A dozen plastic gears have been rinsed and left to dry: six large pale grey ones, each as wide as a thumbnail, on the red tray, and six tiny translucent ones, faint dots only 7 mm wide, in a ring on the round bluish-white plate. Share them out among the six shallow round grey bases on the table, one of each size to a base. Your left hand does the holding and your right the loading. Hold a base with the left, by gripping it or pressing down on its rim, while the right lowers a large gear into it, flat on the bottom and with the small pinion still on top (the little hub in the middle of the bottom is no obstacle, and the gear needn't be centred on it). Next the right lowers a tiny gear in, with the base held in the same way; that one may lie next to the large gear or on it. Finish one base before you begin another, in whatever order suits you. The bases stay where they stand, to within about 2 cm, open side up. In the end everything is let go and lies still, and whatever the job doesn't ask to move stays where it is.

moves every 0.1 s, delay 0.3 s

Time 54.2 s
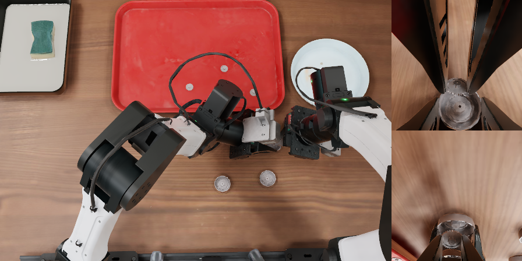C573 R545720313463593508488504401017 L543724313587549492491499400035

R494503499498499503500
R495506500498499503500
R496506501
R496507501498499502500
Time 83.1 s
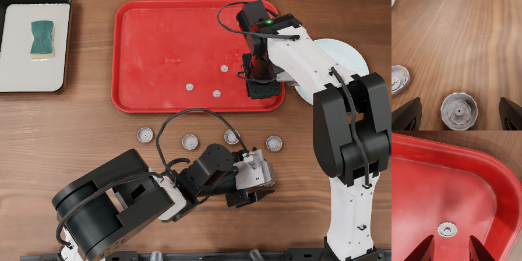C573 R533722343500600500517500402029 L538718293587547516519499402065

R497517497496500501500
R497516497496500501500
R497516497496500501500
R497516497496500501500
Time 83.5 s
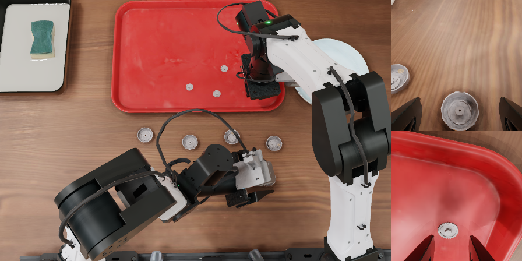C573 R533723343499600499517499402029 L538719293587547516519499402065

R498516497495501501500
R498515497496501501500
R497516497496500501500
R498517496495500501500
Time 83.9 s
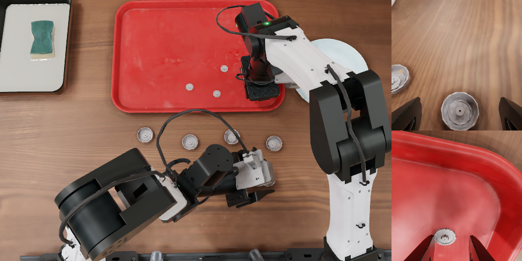C573 R533725343500600498517498402029 L538719293587547517519499402065

R500500500500500500500 L500500500
R500500500
R500500500
hold
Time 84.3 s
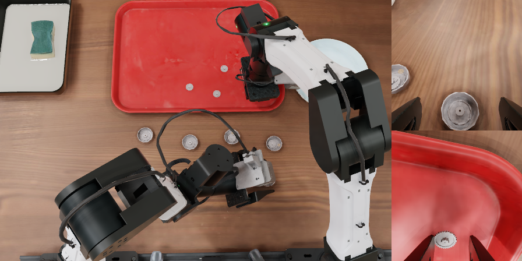C573 R533725343500600497517497402029 L538719293587547517519499402065

R500500499500500500483 L500503500
R500500500500500500483 L501505501
R500500500500500500491 L500507500
L500507500
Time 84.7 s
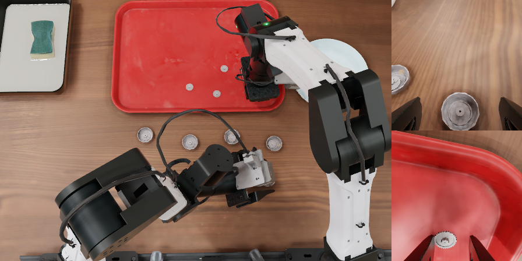C573 R533725343500600497517497402029 L538719293587547517519499402065

L501506500
L500507500
R498487504503500501506 L500507500
R497474507507500503500 L500506501
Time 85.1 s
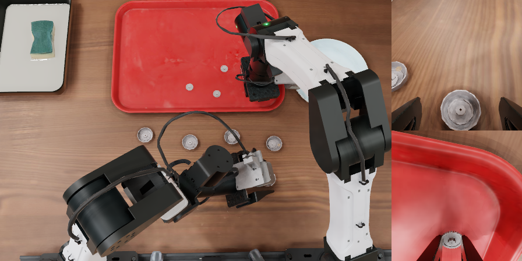C573 R533725343500600497517497402017 L538721293587547517519499402065

R499462500508500505500 L500505500
R503454490508500506500 L500503501
R503463488506500506500 L500502501
R505476479503500507500
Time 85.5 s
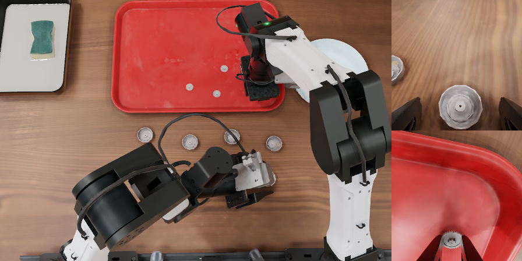C573 R533723343499600499517499401017 L538724293587547517519499402065

R508488468499499509500
R509490461498499510500
R506489477500499509500
R507491479501499510500
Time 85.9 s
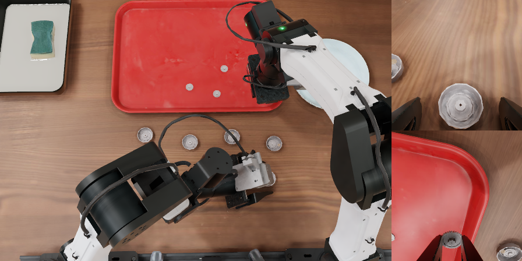C573 R534712337496600505517506402017 L538724293587547517519499402065

R508495473500499511500
R512496462498498511500
R507494477500498510500
R505495478500498510500
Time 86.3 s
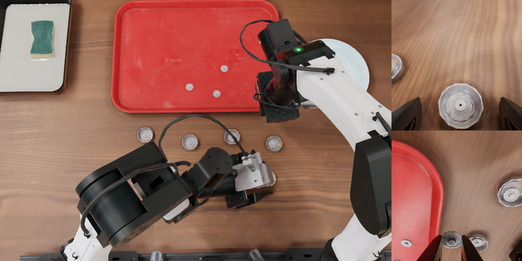C573 R537711326489599504517506402017 L538724293587547517519499402065

R506498472500498511500
R509499462498498512500
R504496476500498510500
R501500477500498510500
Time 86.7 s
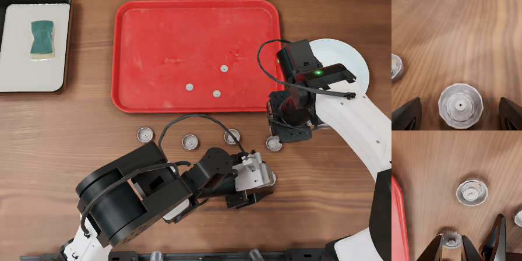C573 R540710316483598502517505402017 L538724293587547517519499402065

R500505473499498510500
R501507468499498510500
R499504478500499509500
R495506486500499508500
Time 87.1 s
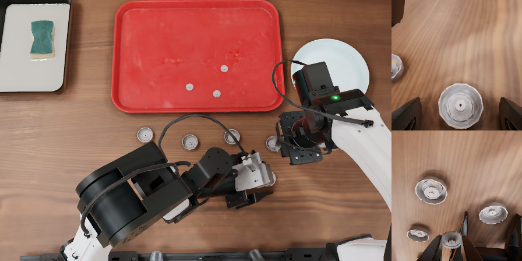C573 R543711304475597500517504402017 L538724293587547517519499402065

R492508491500499507500
R492509491500499506500
R492507492500499506500
R491506495500500505500
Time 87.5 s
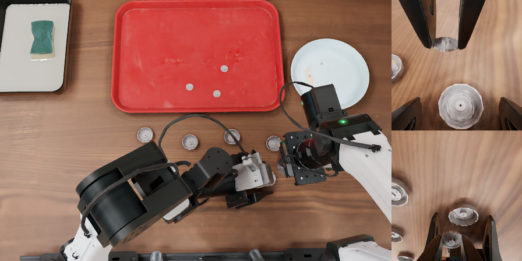C573 R543714296469595499517504402017 L538724293587547517519499402065

R490505497499500504500
R490505498499500504500
R490506498499500503500
R491507497498500503500
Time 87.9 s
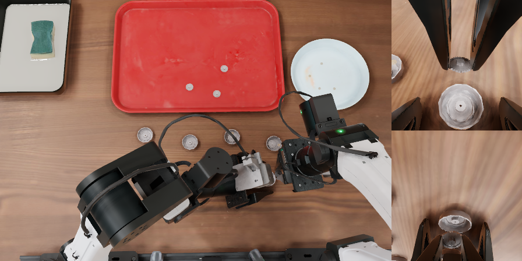C573 R543717293467594499518505402017 L538724293587546517519499402065

R492506497497500503500
R495505497497501502500 L500500499500500500466
R495503497497500502500 L500500499500500500466
R496502498498500502500 L500500500500500501483
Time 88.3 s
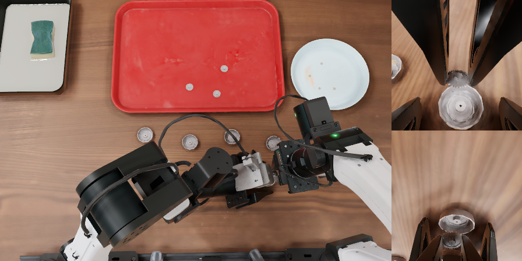C573 R541719293466594500518507402017 L538724293587546517519499402065

R496502499498500502500
R497502499498500502500
R497502499498500502500
R497502499498500502500 L499500500500500500506
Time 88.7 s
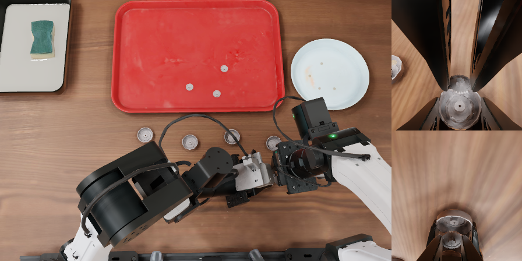C573 R540719293466594500518506402017 L538724293587546517519499402035

R497502499498500502500
R497502499498500502500
R497501499
R497500500
R498500500
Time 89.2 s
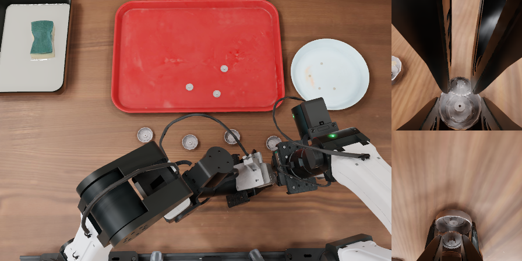C573 R540720293466594499517506402017 L538724293587547516519499402035

hold
hold
hold
hold
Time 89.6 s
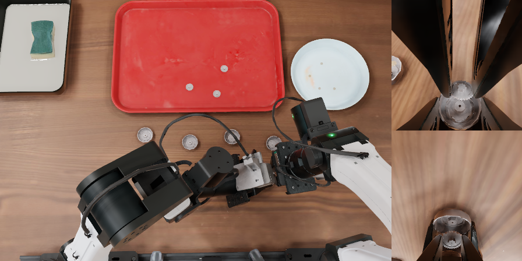C573 R540720293465594498517505402017 L538724293587547516519499402035

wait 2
R498501502
R497503505500500501500
R498502504
R498503502499500501500
R497504502498500501500
R498503502
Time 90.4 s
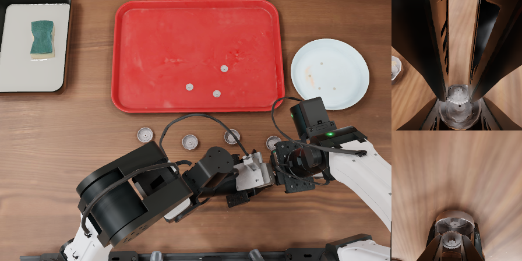C573 R539721293465593498517504402017 L538724293587547516519499402035

R498502502
R497501504500500501500
R498503504
R499503502499500500500
